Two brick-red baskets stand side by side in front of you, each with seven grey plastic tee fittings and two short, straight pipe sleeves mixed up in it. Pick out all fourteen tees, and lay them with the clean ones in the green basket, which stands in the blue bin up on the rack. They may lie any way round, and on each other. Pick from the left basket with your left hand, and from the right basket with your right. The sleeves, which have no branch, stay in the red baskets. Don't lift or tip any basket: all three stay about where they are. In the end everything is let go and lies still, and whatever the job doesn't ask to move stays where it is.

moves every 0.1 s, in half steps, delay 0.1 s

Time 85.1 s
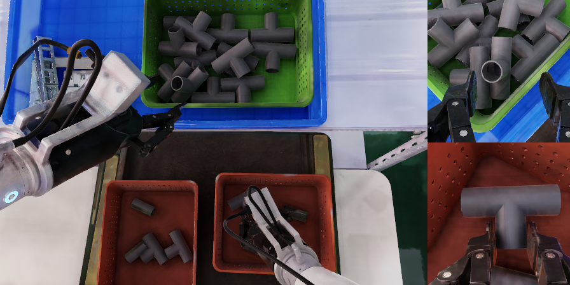C575 R508706266471585544588506546023e575597190 L478622305546565561568518429051e403565201

R507444509498498496490 L482504467499512516500
R504436504496496496490 L483512461497516518500
R501422514498494496490 L481516456497518518500
R505428510498494496490 L483516459497518518500
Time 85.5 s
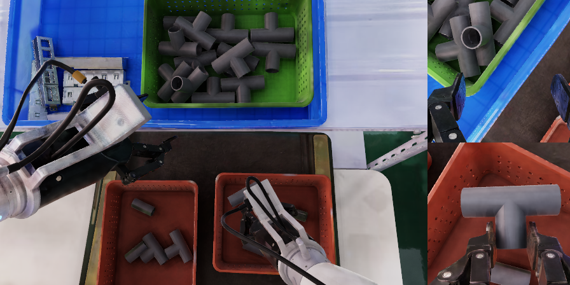C575 R508691268472586542587504550023e578587195 L474625294543573553554526420068e401561200

R503426510498494496490 L481522458497518520500
R501424510498494496490 L483522461497518518500
R499422510498494496490 L487524461497518518500
R499424508498494496490 L485528463497518518500
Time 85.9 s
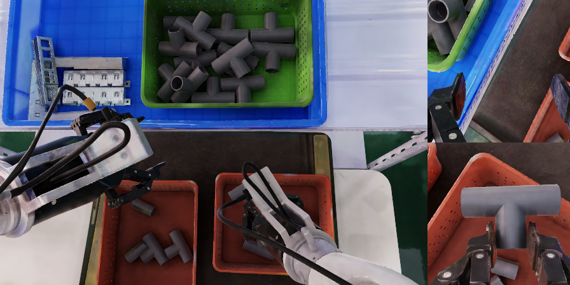C575 R509677269473588539585502553023e579577199 L470631285539580546540531414068e401559200

R499424508498492496490 L487528463497520518500
R499424508500492496490 L487532463495520516500
R501424508502494496490e497460510 L489534463495522516500
R500424506502494496490e495460510 L487536465497520516500
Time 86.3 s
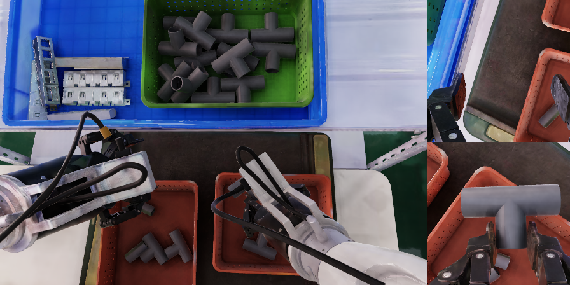C575 R509664270474589537582500557023e578567203 L468636279535585540525533409068e401558201

R500424504502494496490 L487538465497520516500
R500422506504492496490 L485542465495522516500
R502424506504492496490 L485542465495520516500
R503424510506494496490 L489544465495520514500
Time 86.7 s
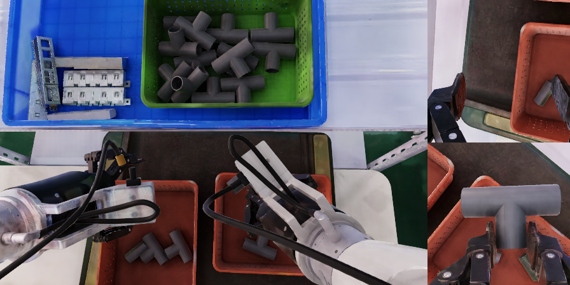C575 R510650271475589537579497561023e578559204 L464644272531589533507532406068e402559201

R505424514508494495490 L489546463495522514500
R505426514508492495490 L487548465495522516500e506494504
R504432528512492495490 L487548465495522516500e508494505
R507438543516492495490 L488542469495522514500
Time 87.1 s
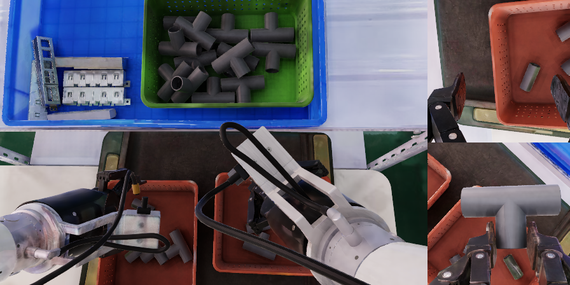C575 R511633274476588541575490566023e578549204 L460655263525594524487528405068e404560202

R510442547516492495490 L490542469495522512500
R512450559518494497490 L487548465495522512500
R513460569522494498490 L487550463495522514500
R513468569522496496490 L489548463493522514500
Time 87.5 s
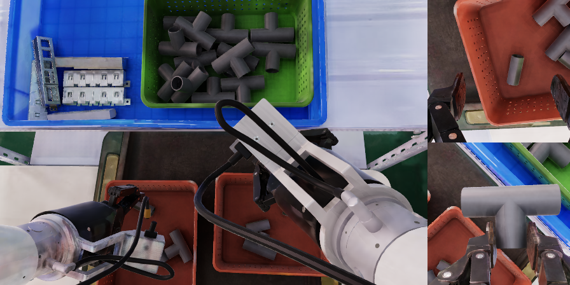C575 R512623284476583550570480569023e578546204 L457664257519596518470524408068e405562203

R513480569520496496490 L491548461493524512500
R511486573520494496490 L487550461493522512500
R513490573520496496490 L487550461493522512500e512506507
R515494571520496496490 L491550463493524512500e516506507
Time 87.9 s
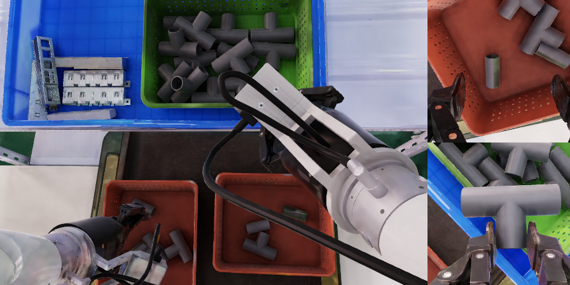C575 R514620296476577559567469568023e579548204 L455673250514598512455517412068e407565204

R513498565518496495490 L492546469495522510500
R512502557516498495490 L494542473495518508500
R507500543512498497490 L494534475496514506500
R502500532508498499490 L497528484496510504500
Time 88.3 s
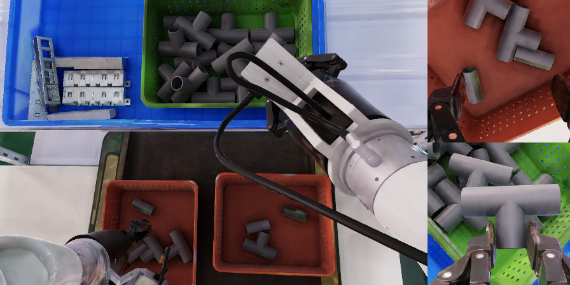C575 R516620311476569569564458564023e579553204 L452683243508599506440510420068e410567205

R504498528508500499490 L499526490498506504500
R504500522508498497490 L501524492498504502500
R503502518506498498490 L500518494
R505500516 L498516494500504502500
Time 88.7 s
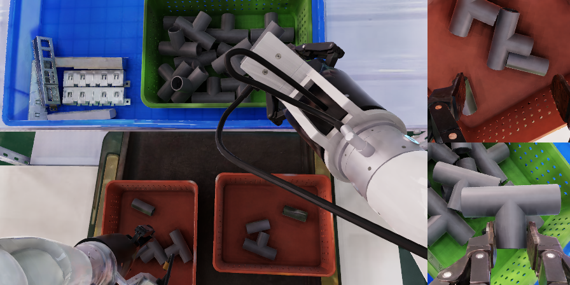C575 R516620316476565572562453563023e578555204 L451688241506600504437507423068e412570205

R505500516504500498490e498496502 L498516494
R501498514 L500516494498504502500
R501496514504500498490 L500514494
R501492512 L502510496
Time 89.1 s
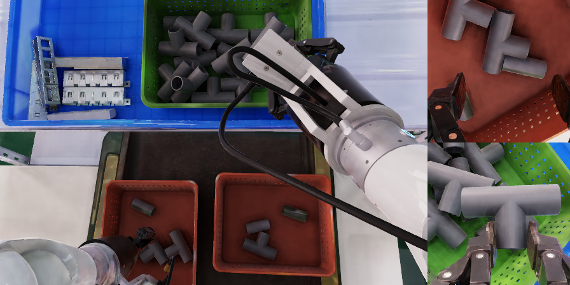C575 R517621318477565573562452562023e578556204 L451690240505600504435506424068e412571205

R502496506 L500504496
L500502500
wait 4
R504504524508494499490 L502526500498504502500
R509508547512488497490 L502552502494508506500
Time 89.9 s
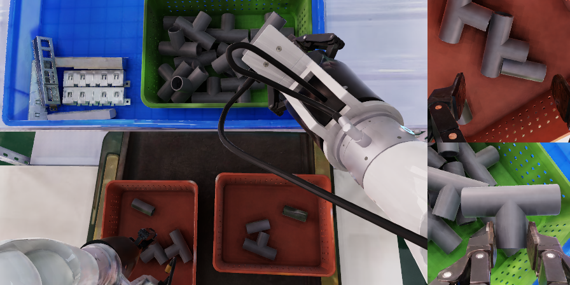C575 R517621319477564574562451562023e577556205 L451692240505600503435506424068e413572205

R516516557514488497490 L504570498494504506500
R510514559514488499490 L508574499
R499512534508492501490 L504550494498502500500
R496514526506496504490 L500542494
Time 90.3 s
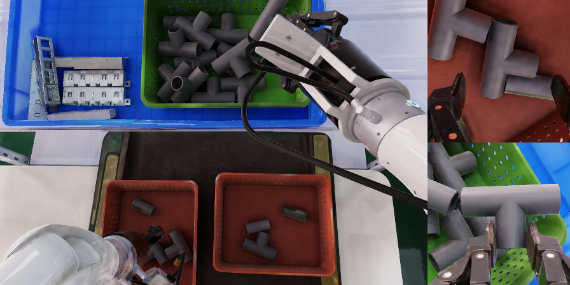C575 R520623331472556578553441562023e576562204 L451705241502600500432502427068e421579207

R492520531506494500490 L502546500
R494528524 L504544496
R487520513 L504534496
R488508505502500502521 L502518498498500500460
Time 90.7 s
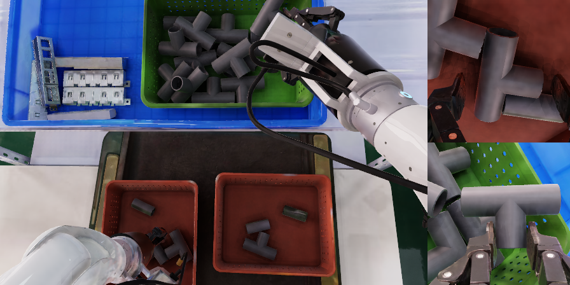C575 R520628337470554579551439561023e572566205 L451713240502600500432502427068e424584206

R494502502500500502521 L502506498498500500460
R498498500500498500517 L504500500500498500460
R498498500500500502505 L502500496500498500460
L502500496500500500460
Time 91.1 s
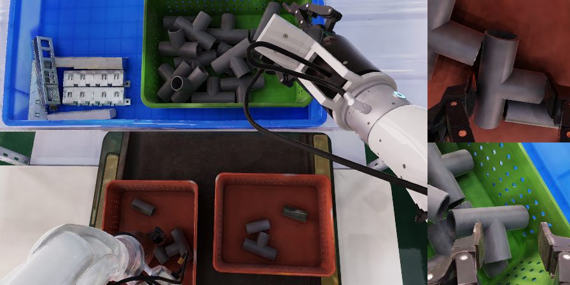C575 R519629337469553579551439561041e570567205 L451715241502600500432501427052e426585206

L498500498500500500460
hold
hold
hold
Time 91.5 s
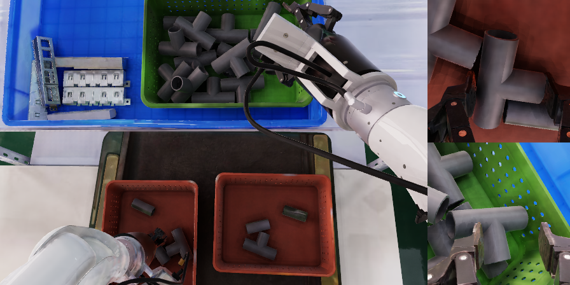C575 R519629337469553579551439561042e571566205 L452715240502600500432501427052e426585206

R503488486498502502500
R508474471
R513464455494502502500 L500480502
R514466443490504503500 L500460502
R511476463492504501500 L500466506
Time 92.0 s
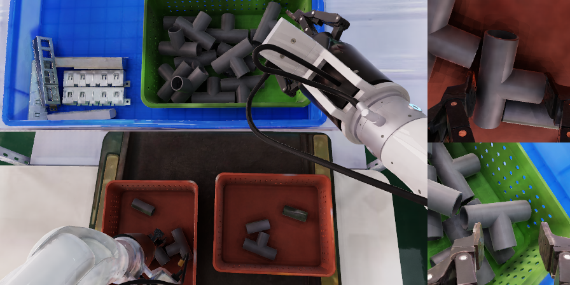C575 R520624329469556577555445562042e578563203 L451713240502600499432501427052e424584206

R507486458488506505500 L501456512502494496490
R505488438479510510500 L505438514504488494490
R502486450485508509500 L505444518504490496490
R501490458487508507495 L506444525506490494490
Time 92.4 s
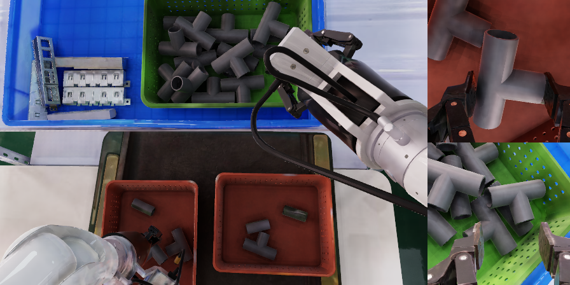C575 R521621319470562572561455565042e584557201 L452703242504600501436504423052e420579206

R504498452483510509495 L510436527507484492490
R502494450483512509500 L509428535509480493490
R500498448481512509500 L509428537509478491490
R498502446481510509500 L511430537509480489490
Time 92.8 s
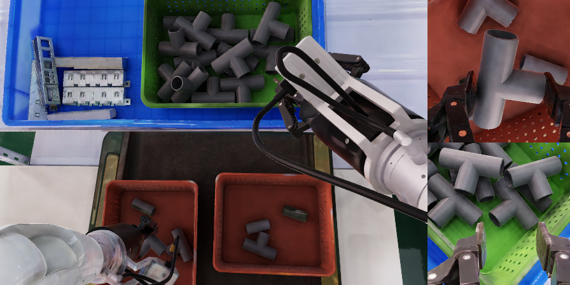C575 R521621309471568567569466564038e586553200 L454691247508599507447510416052e415572206

R500502450483512509500 L507434535509480491490
R500508450483512509500 L509434535509480489490
R500512450481512509500 L513432535507480486490e479482492
R501512454481512509500 L509436535507480488490e483484493
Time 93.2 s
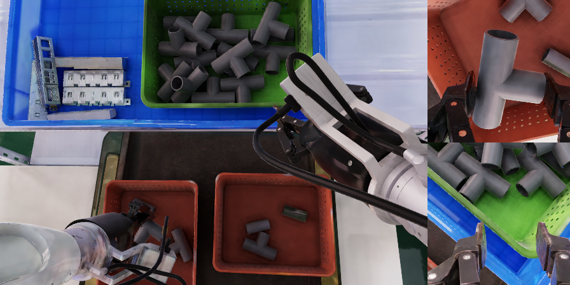C575 R521623298472575560577480561038e587550200 L456679253514598514461518410052e409567205

R497514454483512507500 L509438535507478488490
R496520452481514509500 L509434535507478488490
R497522456483512507500 L510438533507482488490
R499526458483514507500 L512438533507482486490
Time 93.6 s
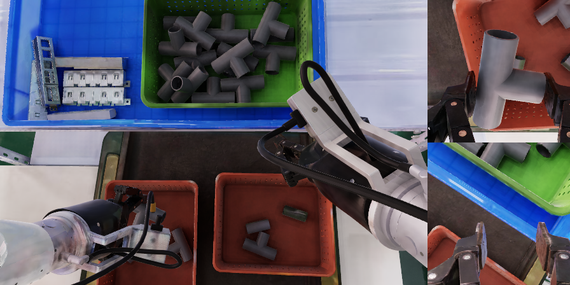C575 R521627289473581553583492555038e587549200 L458667260520596521477525406052e406563204

R497534456481514507500 L511436535505478484490
R497532460484512505500 L512442533505480488490
R497540460481514507500 L511442535507480486490
R497550458481518507500 L515438537507478484490
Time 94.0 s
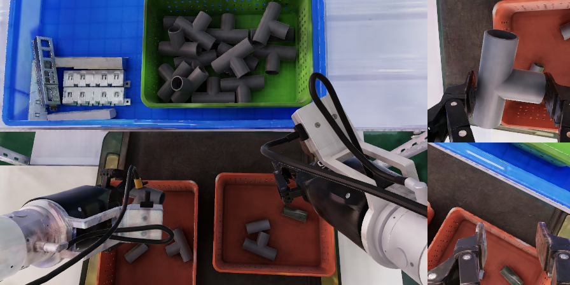C575 R521633281474585546589502546038e586549201 L461655267525593527494530405052e404559202

R499546462484516505500 L512444533505482486490
R499546464486512503500 L516444533505484486490
R499554462483518507500 L515442539507478484490
R501554462484514505500 L513448535507482486490
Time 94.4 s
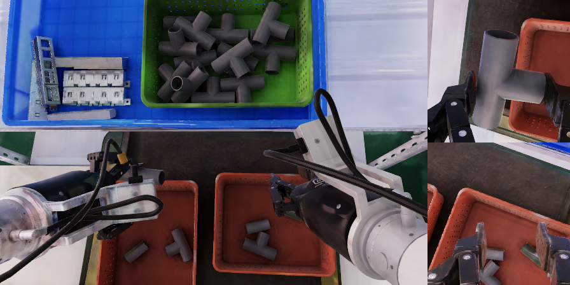C575 R521641275475588540593510535038e585552201 L463646272529590533509532406052e402557202

R501552464484514503500 L513450535507484486490
R499556464484520505500 L515448539505480484490
R499558462486516503500e494536500 L517450539507482486490
R501556464488516503500 L519456542507482486490
